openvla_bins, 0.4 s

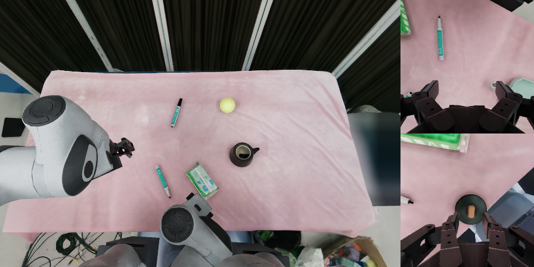R -49 313 755, 0 38 93, 70 66 -27, 36. L -264 84 667, 0 38 92, -90 40 -17, 85. Camera 881, 1 -37 -93

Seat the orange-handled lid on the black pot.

128 129 128 128 128 129 108 128 127 128 129 128 128 255
